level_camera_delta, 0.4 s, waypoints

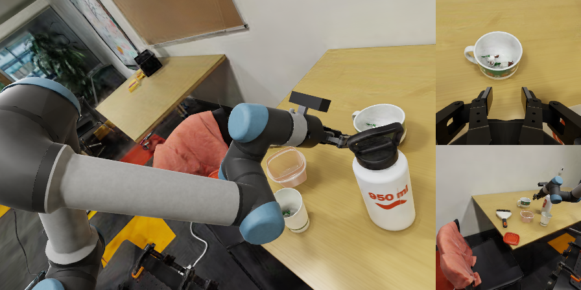R 59 492 483, 57 77 29, 50 -4 -86, 40. Camera 655, -34 56 76, 86 51 0

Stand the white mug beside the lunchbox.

R578518527507556492499
